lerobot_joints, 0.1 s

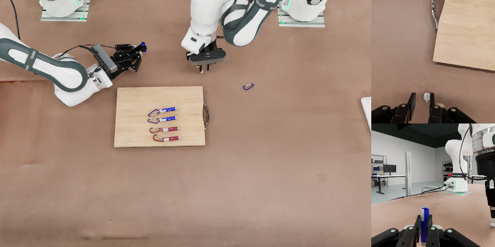R joints -38 65 53 -129 32 121 -144, 256 -145 88, -63 77 0, 77 63 -1, 13. L joints -30 21 -24 -131 31 150 -90, 314 91 48, 15 3 -99, 14 -99 -1, 25. Camera 872 23 1030, -32 0 -95, -1 100 0
{"right_j1.pos": -37.7, "right_j2.pos": 65.2, "right_j3.pos": 52.7, "right_j4.pos": -129.3, "right_j5.pos": 31.8, "right_j6.pos": 121.5, "right_j7.pos": -143.8, "right_grip.pos": 14, "left_j1.pos": -30.4, "left_j2.pos": 21.5, "left_j3.pos": -24.2, "left_j4.pos": -130.7, "left_j5.pos": 31.4, "left_j6.pos": 149.9, "left_j7.pos": -89.9, "left_grip.pos": 28}

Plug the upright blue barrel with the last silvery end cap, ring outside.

{"right_j1.pos": -37.7, "right_j2.pos": 65.2, "right_j3.pos": 52.7, "right_j4.pos": -129.3, "right_j5.pos": 31.8, "right_j6.pos": 121.5, "right_j7.pos": -143.8, "right_grip.pos": 0, "left_j1.pos": -29.4, "left_j2.pos": 24.6, "left_j3.pos": -25.1, "left_j4.pos": -129.3, "left_j5.pos": 30.2, "left_j6.pos": 151.1, "left_j7.pos": -88.0, "left_grip.pos": 28}
